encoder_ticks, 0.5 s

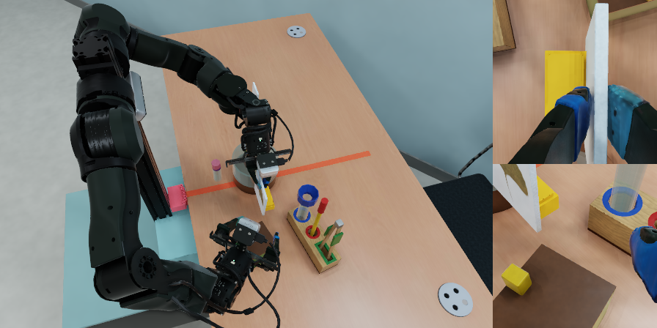R joints 3 75 -55 75 38 26 48, 240 -243 172, 63 69 -34, 74 -67 0, 80. L joints -57 -1 76 63 -53 -32 56, 285 -126 162, -3 -49 -87, -100 3 2, 5. Camera 122 -561 922, 15 55 -82, 96 -27 0
2078,2900,1417,2906,2486,2341,2597,80,1395,2037,2913,2762,1448,1686,2685,5

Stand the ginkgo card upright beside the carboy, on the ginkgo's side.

2078,2900,1417,2906,2486,2341,2597,81,1457,2040,2898,2719,1547,1668,2607,0
